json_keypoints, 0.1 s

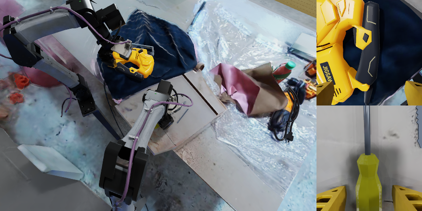R 308 -31 85, 16 3 -99, 23 -97 1, 45. L 244 290 221, 24 -4 -97, -77 -62 -17, 72. Camera 164 -263 776, 21 40 -89, 89 -46 0
{"right": {"points": [288.3, -34.7, 203.4, 300.8, 1.0, 84.9, 315.4, -62.5, 85.2]}, "left": {"points": [215.0, 294.7, 337.4, 209.0, 261.4, 213.5, 279.6, 317.9, 228.8]}}

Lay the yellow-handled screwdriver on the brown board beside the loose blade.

{"right": {"points": [284.6, -56.8, 253.0, 294.1, -17.0, 134.2, 311.4, -89.3, 134.7]}, "left": {"points": [214.7, 294.6, 337.4, 208.6, 261.1, 213.4, 279.8, 318.1, 229.0]}}
